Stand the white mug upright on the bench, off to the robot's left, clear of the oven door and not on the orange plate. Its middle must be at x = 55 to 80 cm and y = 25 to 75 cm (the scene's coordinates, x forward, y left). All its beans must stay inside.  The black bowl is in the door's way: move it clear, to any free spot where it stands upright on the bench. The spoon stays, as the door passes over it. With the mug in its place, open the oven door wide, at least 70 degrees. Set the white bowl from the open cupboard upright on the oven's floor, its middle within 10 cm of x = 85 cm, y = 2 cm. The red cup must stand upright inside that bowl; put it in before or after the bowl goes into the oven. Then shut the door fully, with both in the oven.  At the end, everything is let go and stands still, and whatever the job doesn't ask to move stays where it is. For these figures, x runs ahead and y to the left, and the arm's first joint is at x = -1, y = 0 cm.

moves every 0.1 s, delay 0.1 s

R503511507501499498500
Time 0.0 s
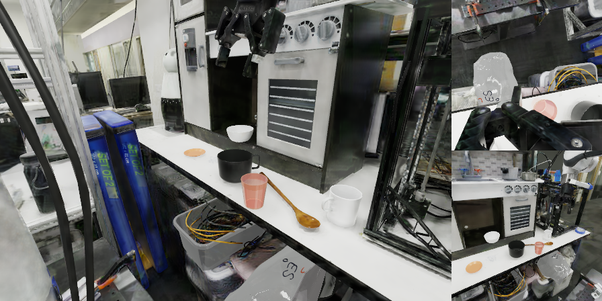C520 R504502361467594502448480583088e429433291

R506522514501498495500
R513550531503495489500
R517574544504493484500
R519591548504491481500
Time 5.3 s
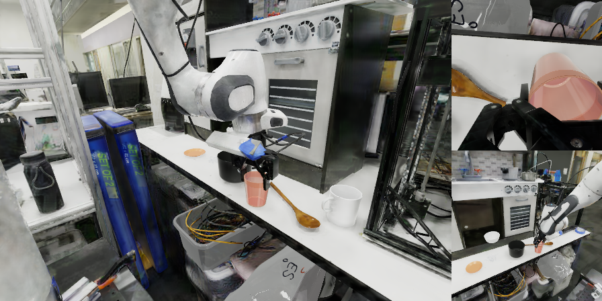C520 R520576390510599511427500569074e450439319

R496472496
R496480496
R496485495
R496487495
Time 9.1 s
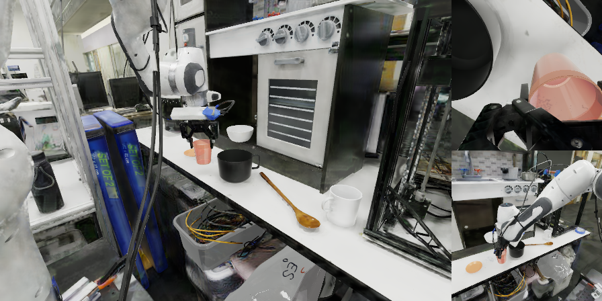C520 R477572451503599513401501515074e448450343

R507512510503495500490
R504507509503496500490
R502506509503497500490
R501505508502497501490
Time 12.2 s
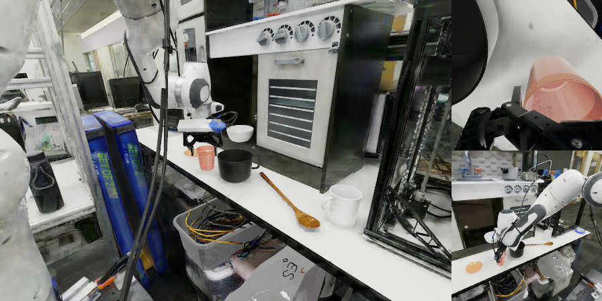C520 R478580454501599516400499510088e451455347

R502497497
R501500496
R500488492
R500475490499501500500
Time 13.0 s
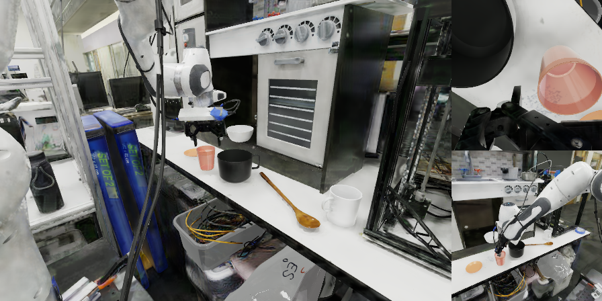C520 R484569452505598518401502515088e449449342

R562485430501535499500
R570491424502540498500
R571493426503540497500
R569493430504539496500
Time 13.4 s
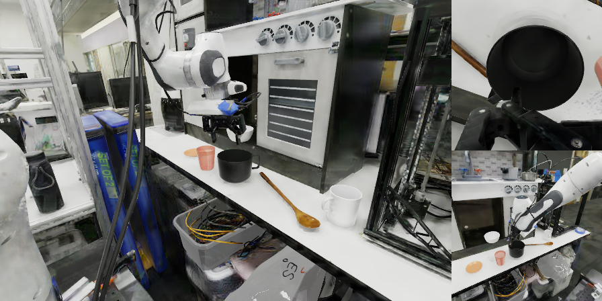C520 R504562433513598515412504548088e448443332

R565494434504538496500
R563495437504537495500
R563497437504537495500
R563499438504536495500
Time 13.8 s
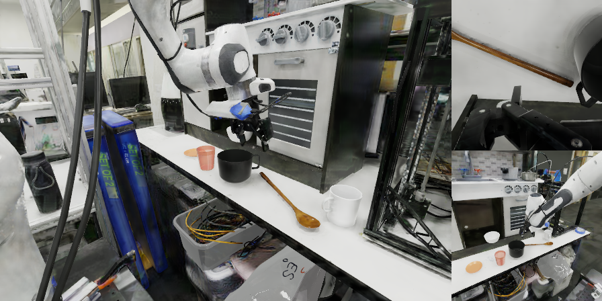C520 R525560413522597511438505578088e449440325

R564501438504536495500
R564502438504536495500
R565503439504536495500
R566506440504536495500
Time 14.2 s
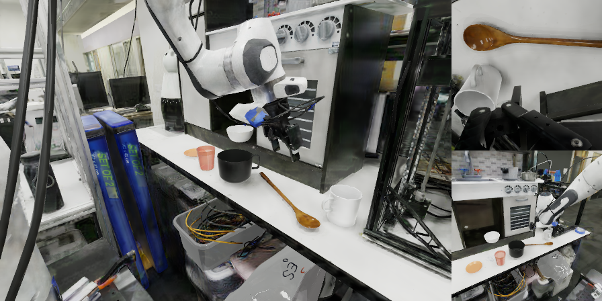C520 R545559393530595504471505596088e451440321

R564511446503534495500
R563515452502533495500
R554523467501528496500
R547529479501525496500
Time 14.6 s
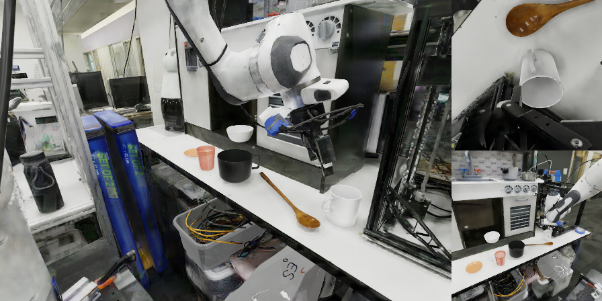C520 R561560374533594497506501600088e455441321

R533529494500517496500
R523527503500511497500
R516519507500506498500
R512512507500503498500
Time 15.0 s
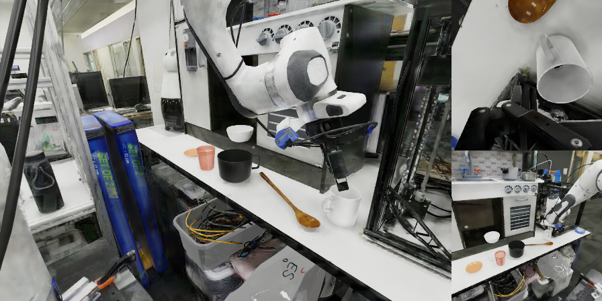C520 R568567369534594492523500597088e460444325

R510506506
R509504506
R508504505
R508504505
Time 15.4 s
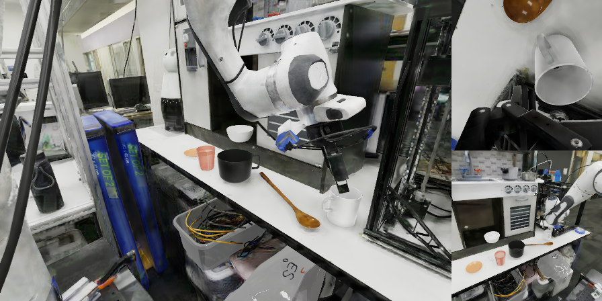C520 R569568369534594492524500597088e461446327

R507505504
R505505503
R503504502
R502502501
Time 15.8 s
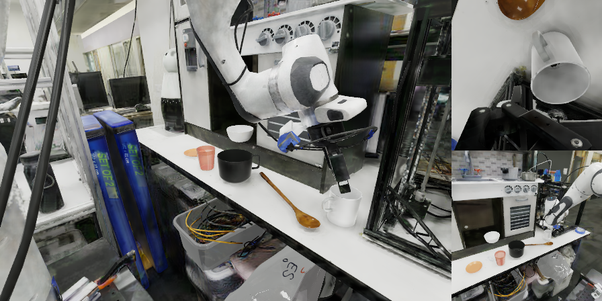C520 R571569370535593491525500597088e462447328

hold
hold
R499498498
R499498499
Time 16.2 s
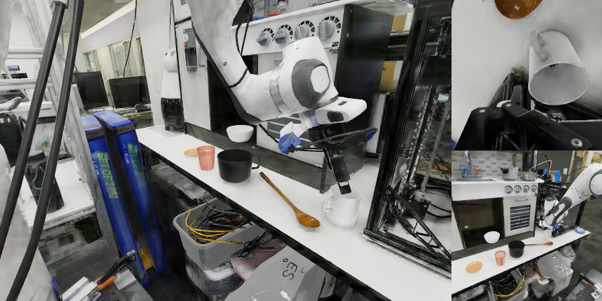C520 R572570371535593491525500597088e463447329

R498499499
R498498500
R498498500
R498498500
R498498499
R502512498
R506526497
R509535496
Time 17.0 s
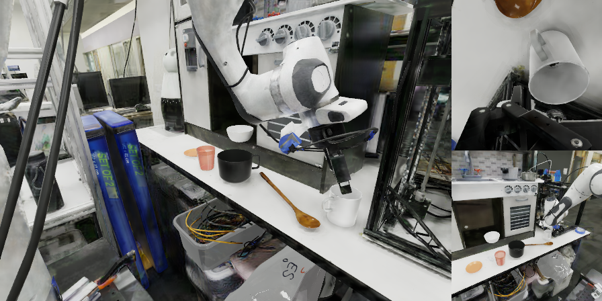C520 R572570371535593491525500597088e463448329

R511541496
R510534498
R509524500
R508514503
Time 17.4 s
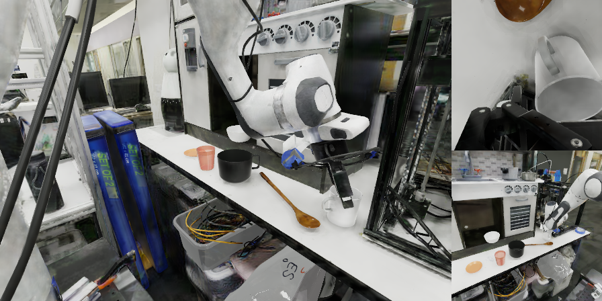C520 R573579369535593491525500597088e467451331

R506507504
R505505504500501501460
R504505503500501501460
R503505502500501501460
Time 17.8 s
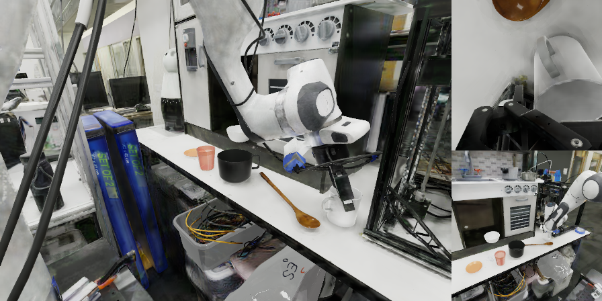C520 R574580369536593491524500597080e468452332

R502507500500501501460
R501507500500501501460
R501507500499500501460
R501507500499499501460
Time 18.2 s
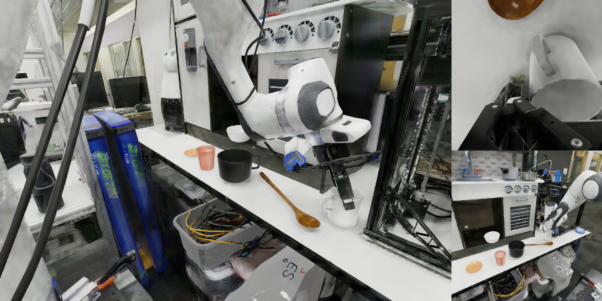C520 R575579369536593492526499597072e468452332

R501507500
R500507499
R499507499
R499507498
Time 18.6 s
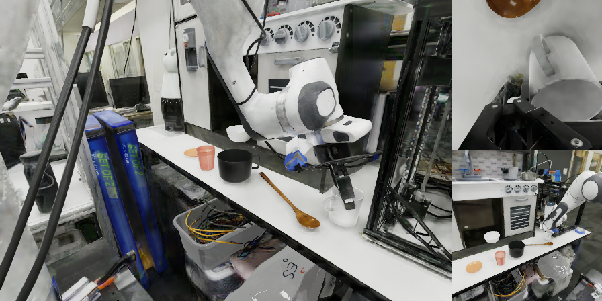C520 R575579370536593492525499597072e468453333

R498491498
R498475498
R498469498
R498462498
R497464499
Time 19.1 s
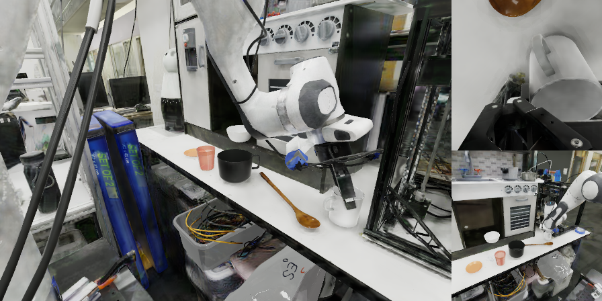C520 R575579369535593491526500597072e468452333

R496468499
R495474499
R495478498
R495479498
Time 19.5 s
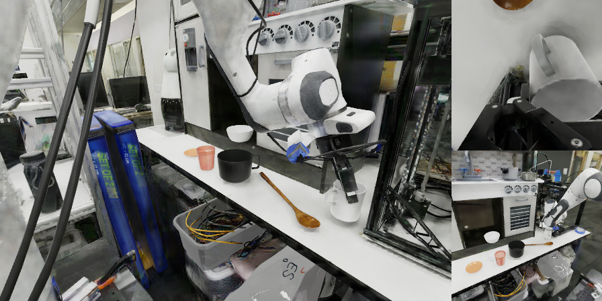C520 R576575370535593491526500597072e467451331

R495479498
R495481499
R495485499
R495492498
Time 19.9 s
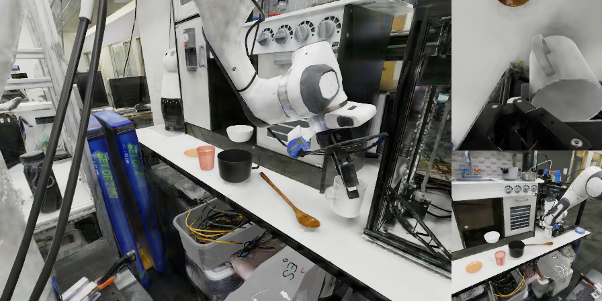C520 R576571370535593491525500597072e466450330

R496498497
R498503497
R500504498
R502503500
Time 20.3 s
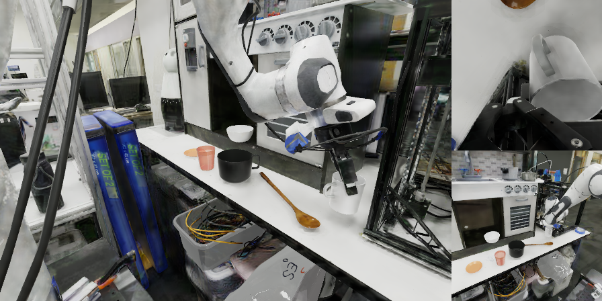C520 R574570369534593491525500597072e464448329

R503501502
R504500502
R504500502
R504500502
R504500502
R504500502
R498496510500498499490
R491492517500497499490
R472481537500492499490
